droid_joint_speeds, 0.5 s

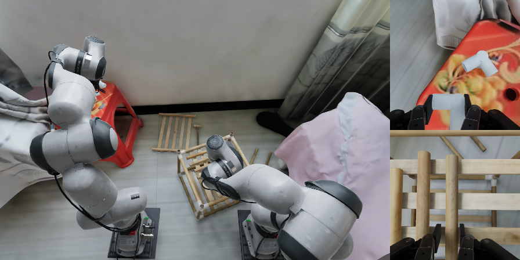R joints 2 -26 49 -164 14 141 103, 262 -120 294, 8 -18 -98, -92 -38 -1, 30. L joints 20 4 -6 -103 27 97 -113, 498 578 529, -25 40 -88, 87 50 -1, 47. Camera -170 26 1345, 54 0 -84, 2 -100 2

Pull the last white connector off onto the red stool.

[0.00, 0.00, 0.00, 0.00, 0.00, 0.00, 0.00, 0.67, 0.00, 0.02, 0.01, -0.05, 0.04, 0.06, -0.04, 0.92]
